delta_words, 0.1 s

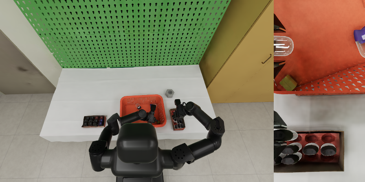R 339 1274 475, 0 100 4, 100 0 4, 24. L 105 1363 486, 6 98 18, 96 -1 -27, 52. Camera 1403, -2 85 53, 100 2 0

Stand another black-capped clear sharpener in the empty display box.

R right 2 down 7 tipaway 0 close 24 L down 7 away 2 tipaway 0 open 2
